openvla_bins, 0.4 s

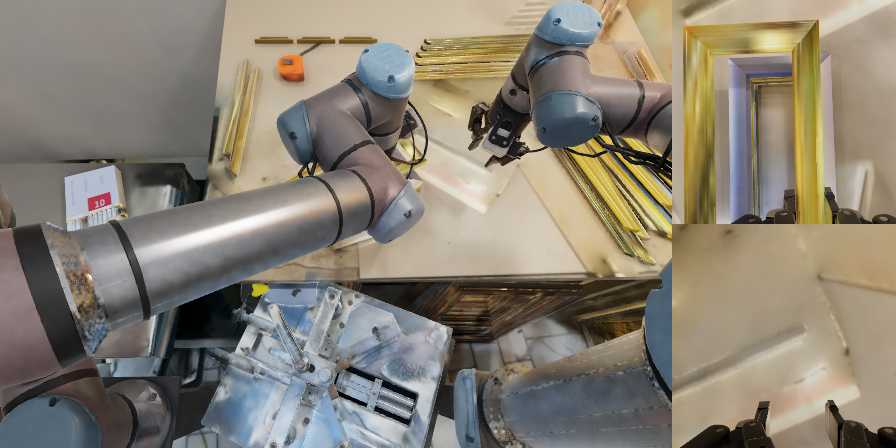R 319 -153 762, -2 40 92, 51 79 -33, 48. L 65 -82 736, -1 39 92, 51 79 -34, 24. Camera 750, 1 -39 -92

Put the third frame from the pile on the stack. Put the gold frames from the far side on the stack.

128 128 128 128 128 128 137 129 146 136 128 128 128 0
